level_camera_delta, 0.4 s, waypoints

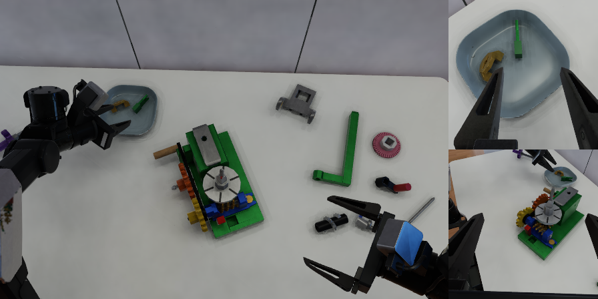R 146 591 112, -87 23 44, 45 1 89, 96. L -238 816 412, 52 60 61, 75 1 -66, 55. Camera 894, 0 93 38, 100 0 0

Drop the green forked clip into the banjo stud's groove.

R500500500500500500501 L497515514500496501501
